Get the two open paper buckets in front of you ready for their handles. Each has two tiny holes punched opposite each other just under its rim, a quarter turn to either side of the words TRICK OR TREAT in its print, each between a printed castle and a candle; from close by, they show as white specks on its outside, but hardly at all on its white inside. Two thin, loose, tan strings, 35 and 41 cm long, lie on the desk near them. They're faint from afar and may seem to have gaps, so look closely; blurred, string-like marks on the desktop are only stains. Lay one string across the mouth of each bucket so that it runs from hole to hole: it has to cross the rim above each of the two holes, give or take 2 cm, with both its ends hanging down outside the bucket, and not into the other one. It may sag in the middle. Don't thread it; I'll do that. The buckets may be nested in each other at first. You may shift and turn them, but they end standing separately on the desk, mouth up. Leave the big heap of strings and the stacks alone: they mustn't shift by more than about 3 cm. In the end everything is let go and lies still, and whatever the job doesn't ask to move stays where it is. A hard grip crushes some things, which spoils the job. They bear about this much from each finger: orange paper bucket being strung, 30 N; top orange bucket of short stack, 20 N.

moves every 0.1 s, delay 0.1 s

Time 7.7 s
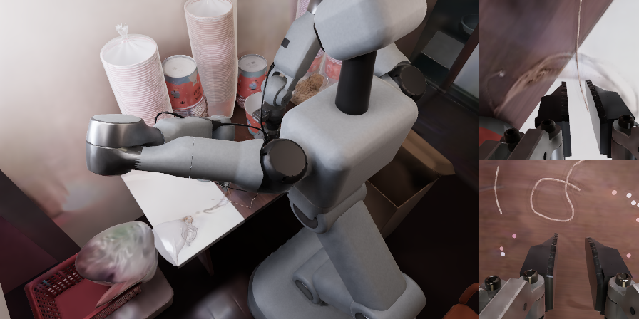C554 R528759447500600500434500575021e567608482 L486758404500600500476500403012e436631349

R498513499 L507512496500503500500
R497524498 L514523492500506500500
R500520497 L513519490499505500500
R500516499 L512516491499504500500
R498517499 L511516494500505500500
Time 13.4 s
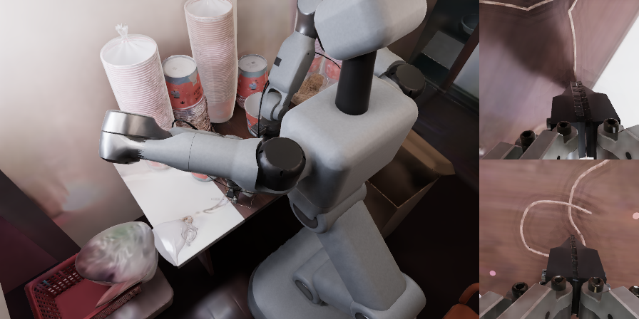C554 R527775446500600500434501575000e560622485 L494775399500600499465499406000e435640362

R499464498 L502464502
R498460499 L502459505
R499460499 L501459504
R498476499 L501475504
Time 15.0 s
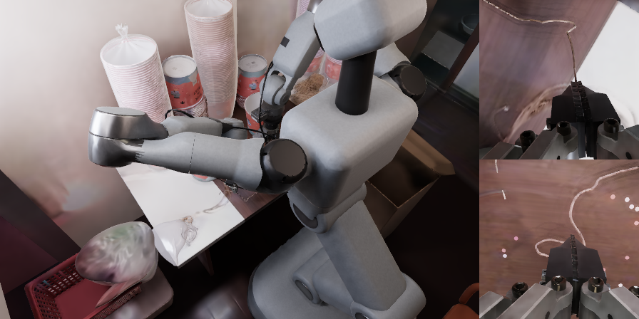C554 R527758446500600499434501575000e568608483 L494757400500600500465500406000e436630353

hold
hold
hold
hold
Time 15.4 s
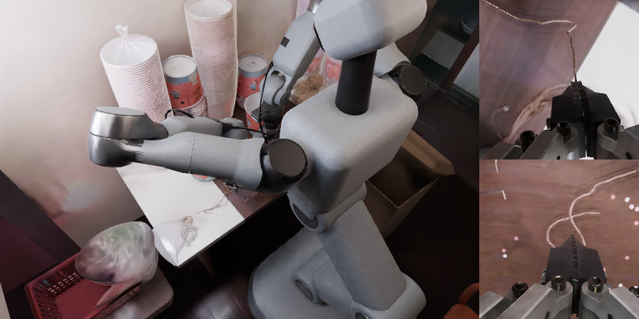C554 R527758446500600499434501575000e568608483 L494757400500600500465500406000e436630353

hold
hold
hold
hold
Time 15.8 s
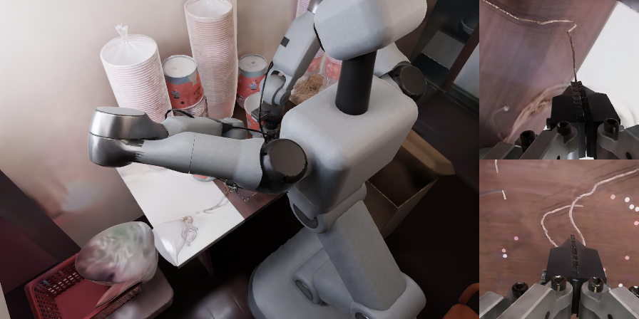C554 R527758446500600499434501575000e568608483 L494757400500600500465500406000e436630353

hold
hold
hold
hold
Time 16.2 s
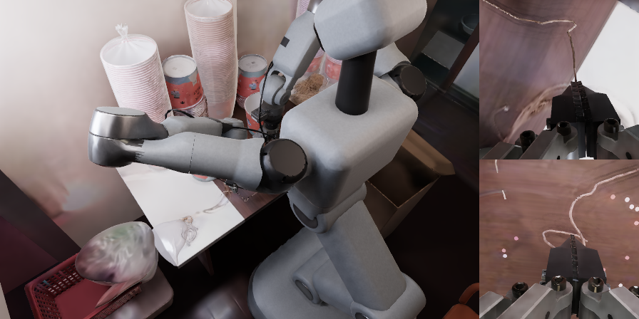C554 R527758446500600499434501575000e568608483 L494757400500600500465500406000e436630353

hold
hold
hold
hold
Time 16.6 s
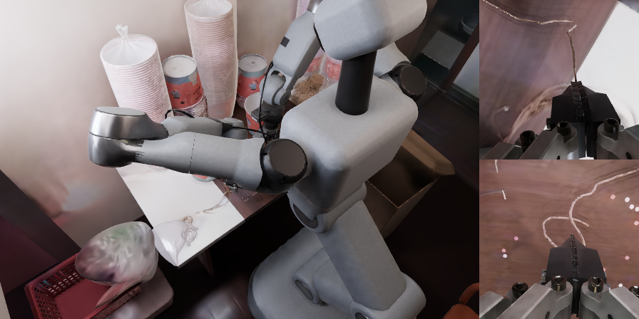C554 R527758446500600499434501575000e568608483 L494757400500600500465500406000e436630353

hold
hold
hold
hold
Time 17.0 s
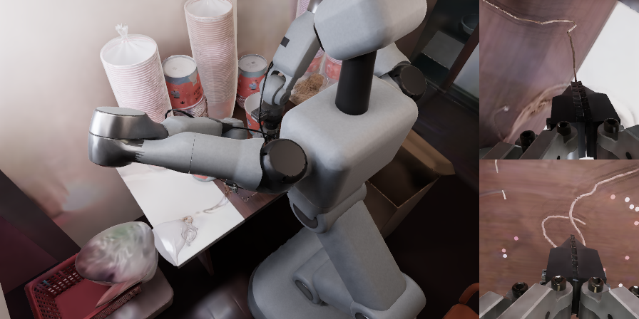C554 R527758446500600499434501575000e568608483 L494757400500600500465500406000e436630353

hold
hold
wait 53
R494480509 L502488512502496499500
R488460518500498500500 L505475524503492499500
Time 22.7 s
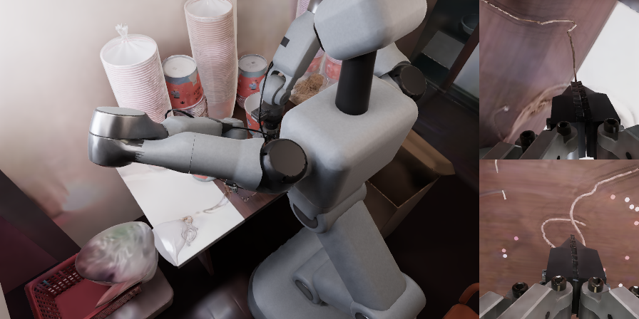C554 R528756446501600499433502575000e569606482 L494756400500600500466500406000e436629353

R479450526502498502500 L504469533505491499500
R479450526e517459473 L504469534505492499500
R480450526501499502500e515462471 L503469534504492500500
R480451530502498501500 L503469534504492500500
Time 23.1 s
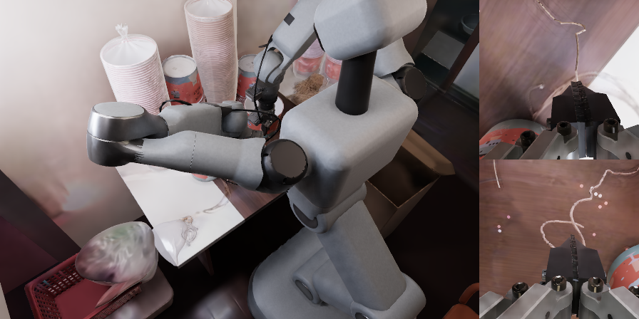C554 R522738453501600498431502573000e577593475 L497744411502600504479505402000e437626352

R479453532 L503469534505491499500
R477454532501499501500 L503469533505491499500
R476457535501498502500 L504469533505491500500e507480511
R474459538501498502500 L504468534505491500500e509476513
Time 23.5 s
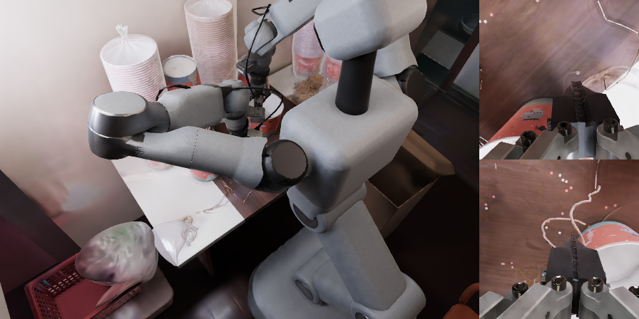C554 R514719464501600499429502570000e582584468 L499732423503599510493510401000e438622355

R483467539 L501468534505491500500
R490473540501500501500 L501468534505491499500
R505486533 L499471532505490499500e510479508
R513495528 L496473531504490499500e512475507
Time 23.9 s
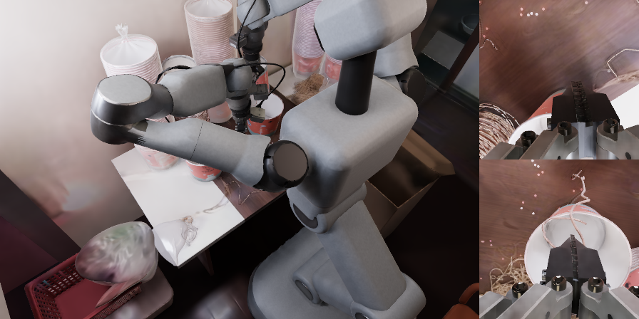C554 R509707476501600499427501568000e583582466 L500721434503599515505515401000e440616358

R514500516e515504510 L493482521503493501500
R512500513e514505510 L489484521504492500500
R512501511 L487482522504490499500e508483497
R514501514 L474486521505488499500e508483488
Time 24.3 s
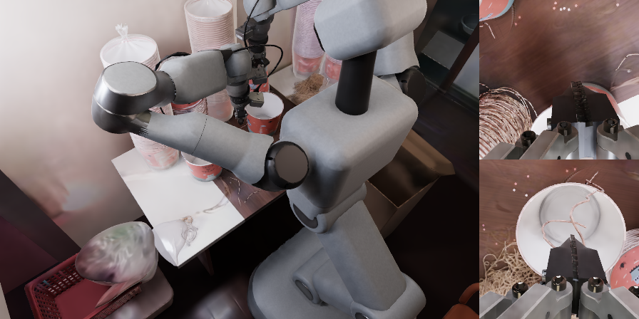C554 R514706485500600500427500569000e589583469 L499713442503598520517519403000e443610360

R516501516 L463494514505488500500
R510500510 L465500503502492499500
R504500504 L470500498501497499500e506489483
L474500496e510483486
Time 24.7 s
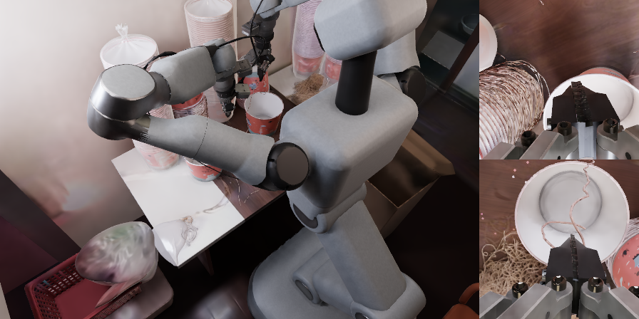C554 R518706490500600499427500569000e593583471 L487709448502597526531524408000e445607353

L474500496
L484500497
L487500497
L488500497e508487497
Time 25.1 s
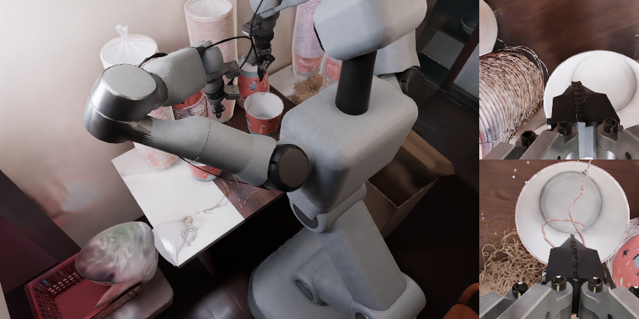C554 R519706490500600499427500569000e593583471 L480709447502596526531524408000e447603348

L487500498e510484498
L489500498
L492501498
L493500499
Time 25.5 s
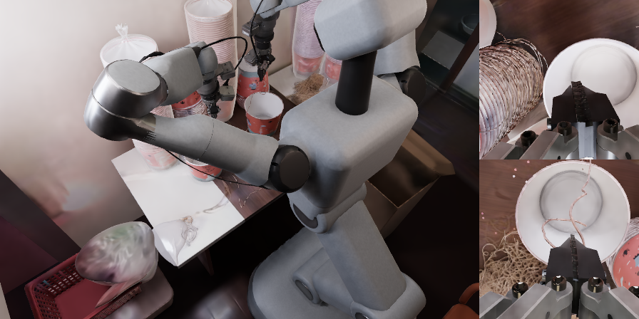C554 R519706490500600499427500569000e593583471 L476709445502596526531524408000e449600346

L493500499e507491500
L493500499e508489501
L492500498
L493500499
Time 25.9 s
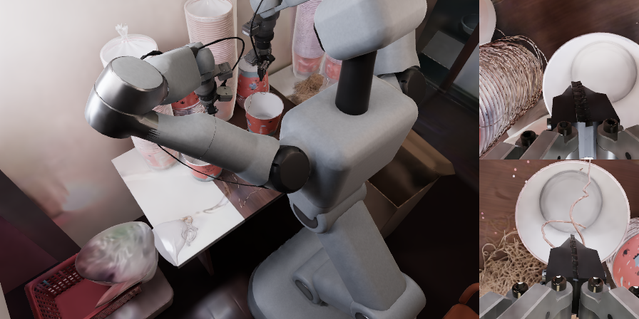C554 R519706490500600499427500569000e593583471 L474709445502596526531524408000e451597346

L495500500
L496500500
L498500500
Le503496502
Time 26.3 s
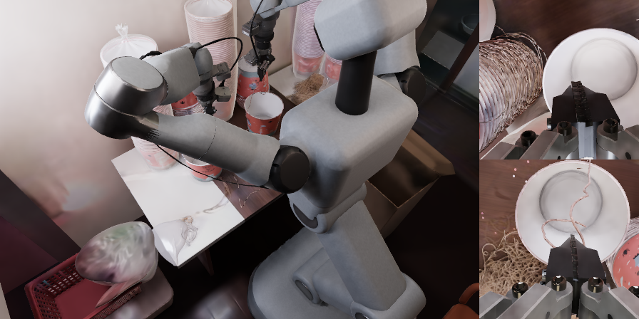C554 R519706490500600499427500569000e593583471 L473709444502596526531524408000e451597345

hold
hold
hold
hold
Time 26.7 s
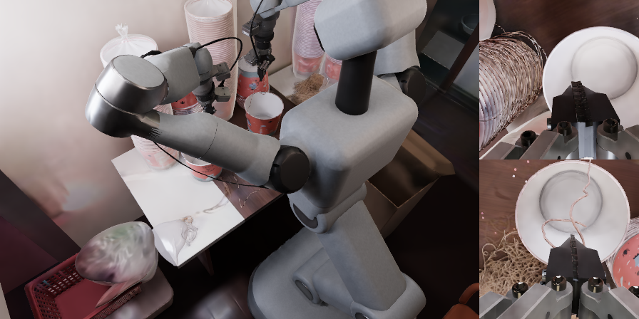C554 R519706490500600499427500569000e593583471 L473709444502596526531524408000e452596345

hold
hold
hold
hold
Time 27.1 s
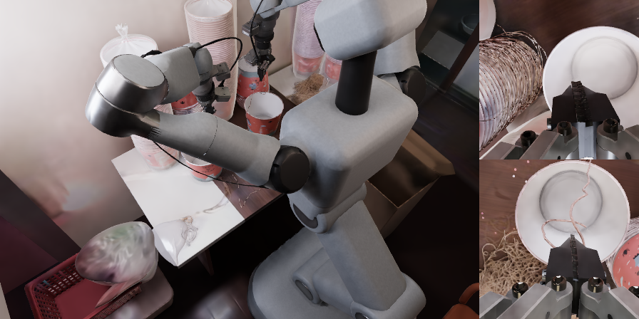C554 R519706490500600499427500569000e593583471 L473709444501596526531524408000e452596345

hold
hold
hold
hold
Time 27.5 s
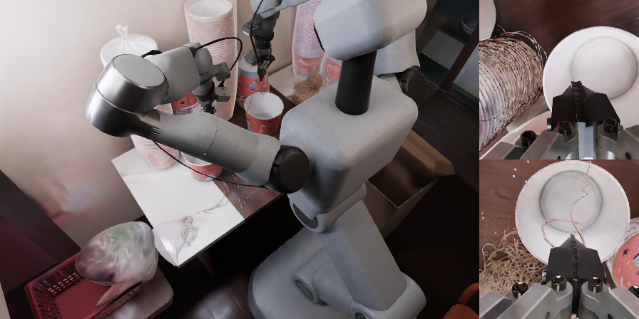C554 R519706490500600499427500569000e593583471 L473709444501596526531524408000e452596345

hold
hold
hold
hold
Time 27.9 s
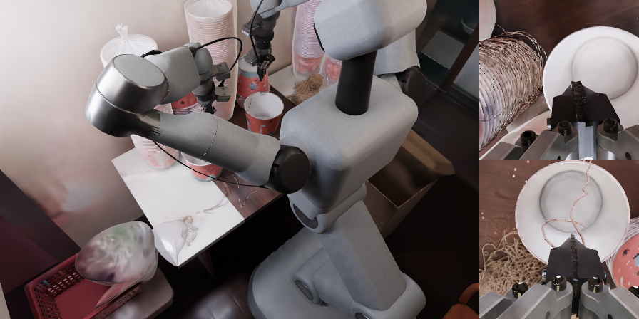C554 R519706490500600499427500569000e593583471 L473709444501596526531524408000e452596345

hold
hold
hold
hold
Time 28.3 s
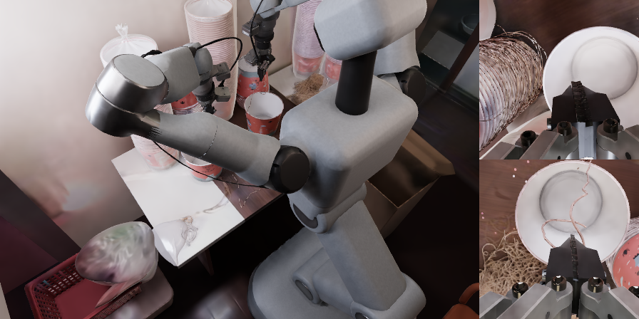C554 R519706490500600499427500569000e593583471 L473709444501596526531524408000e452596345

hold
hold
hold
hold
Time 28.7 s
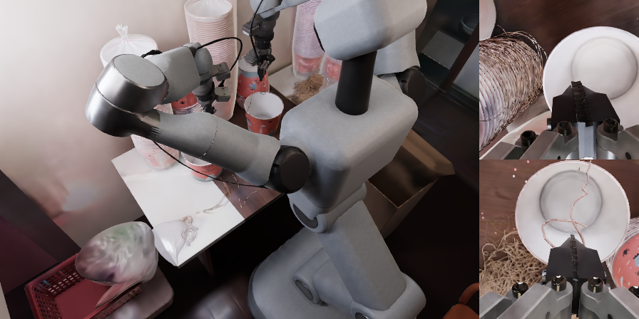C554 R519706490500600499427500569000e593583471 L473709444501596526531524408000e452596345

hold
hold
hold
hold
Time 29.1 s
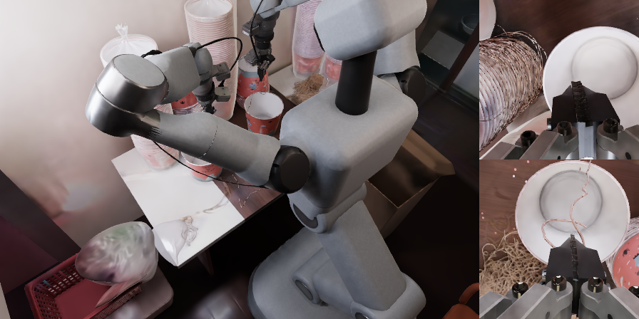C554 R519706490500600499427500569000e593583471 L473709444501596526531524408000e452596345

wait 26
R505500494 L504505494499507502506
R509500489 L508510489498515503506
R511500486 L511514484497519502506
R512500486 L510514484498519502505
R515504504 L510513484498517502505
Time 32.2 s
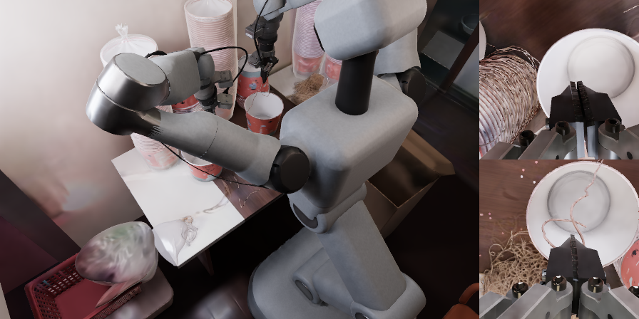C554 R521706487500600500427500569000e595582470 L475712442503597525514524404001e452596346

R517509521 L511512484497516502505
R514508521 L507509489498511501505
R513511520 L507509489498511501505
R514514524 L508510487498515502500
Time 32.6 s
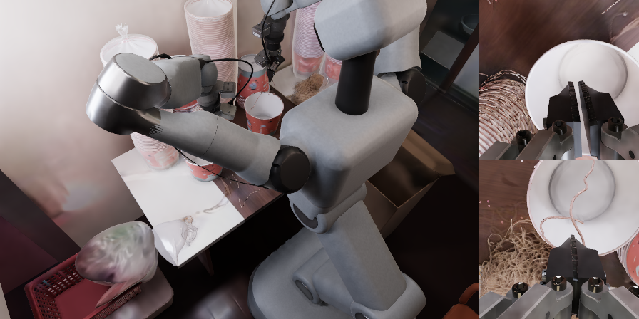C554 R528709493500600500427500568000e600584472 L479716436506598521489522403004e452596346

R512513520 L507509489498511502500
R511515519 L507509489498511502500
R512519522 L508511488498515502500
R512516518 L508509490499511501500
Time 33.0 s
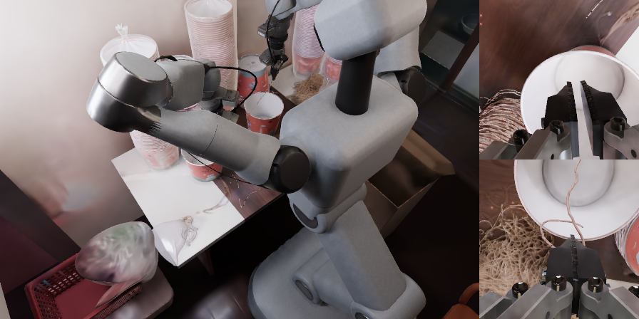C554 R532714501500600500427500568000e601587475 L481720432506598518470519406006e452596348

R510518516 L507509490499512501500
R509523520 L508511488498516502500
R510520515 L507509490498511501500
R507522511e502516513 L507510490498512501500
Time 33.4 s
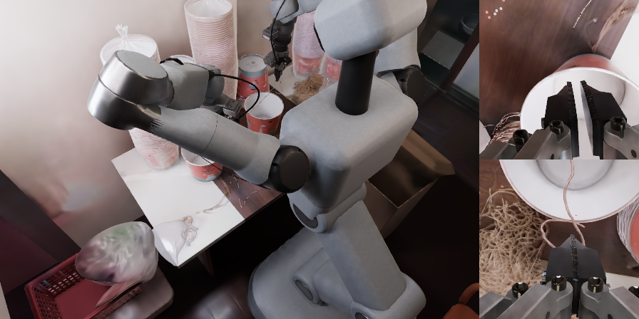C554 R537722508500600499427500568000e601592480 L484723429507599515453517413006e451596350

R504528511e500520516 L507513489498516502500
R504534508 L510516487498518502506
R502532506 L510516487498519502506e495507511
R502527504 L510519485498519502500
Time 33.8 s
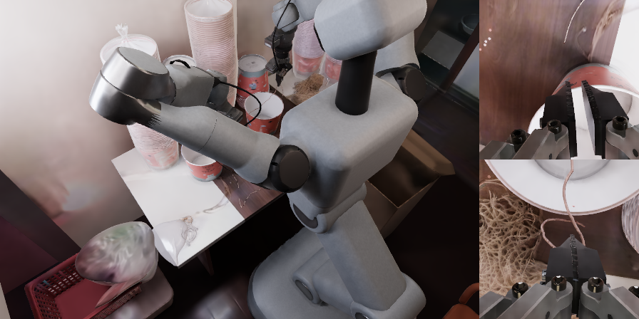C554 R539733513500600500427500569000e601598485 L487728425507599511433513426009e451597354

R504523503 L512521486498519502500
R502512502 L513524485497519502500
R501504500 L512525485497518502500
L511527486498518502500
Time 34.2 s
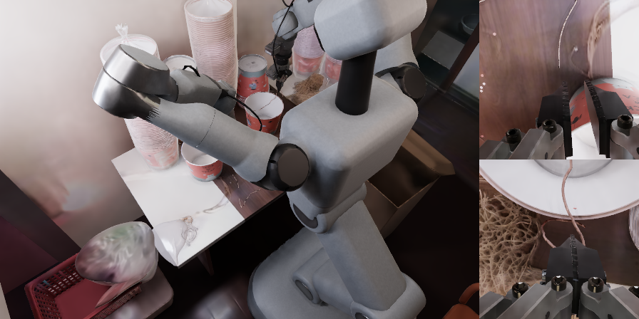C554 R540740514500600499427501569000e599602488 L490737420505600507415508447011e449600361

L510527487498519502500
L509528486497519502500
L509528487497519502500
L509526488497517502500
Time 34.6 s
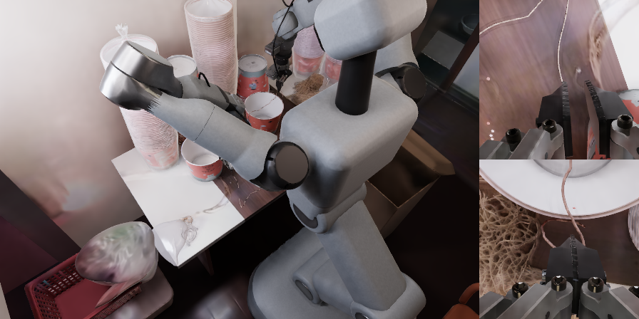C554 R540740514500600499427501569000e599602488 L493746417503600504405504469011e448605370

L507522490497515502500
L505516493498511501500
L503513496499507500500e497513509
L502512497499504500500e496513507
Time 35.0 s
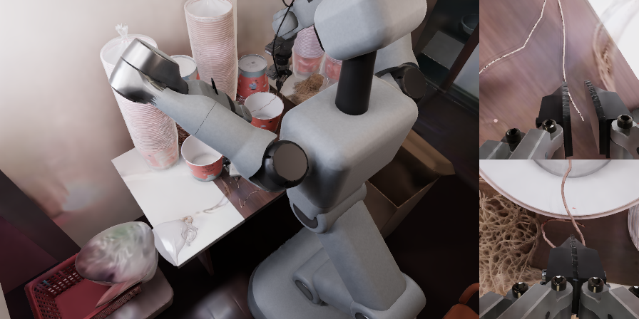C554 R540740514500600499427500569000e599602488 L496756413501600500400501491011e448610380

L502511498500503500500
L501508499
L501506498500502501500
L501506499
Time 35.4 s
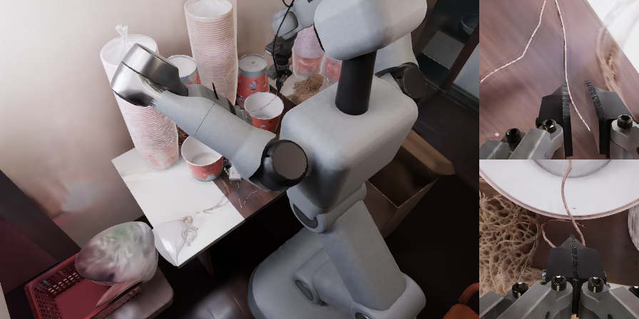C554 R540740514500600499427500569000e599602488 L496759412501600500400501495011e447614382

L501506499500502500500
L500506500500502500500
L500506499
L501503499
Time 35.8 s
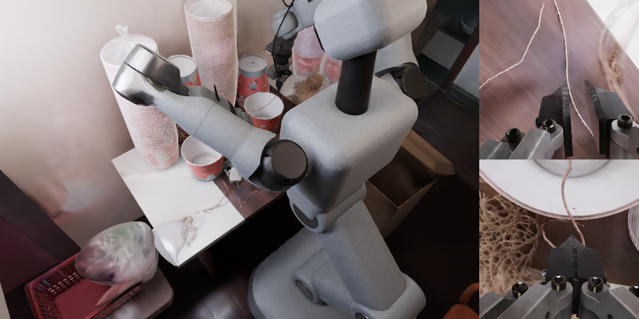C554 R540740514500600499427500569000e599602488 L496762412500600500400500498011e448616384

hold
hold
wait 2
R500500500500500500518 L501508500500501500500
R500500500500500500518 L502516501
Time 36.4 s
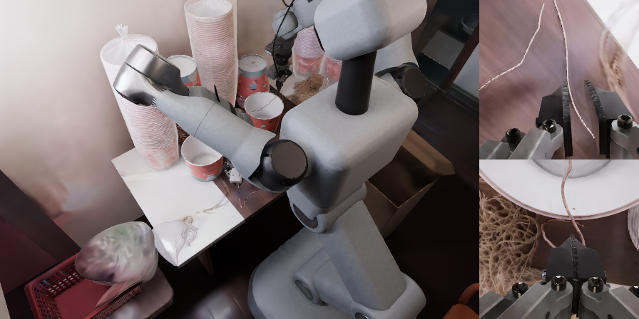C554 R540740514500600499427500569002e599602488 L497763412500600500400500498011e447617385

R500500500500500500514 L502520501
L502520501
R500488500 L501516500
R500476500 L500512500
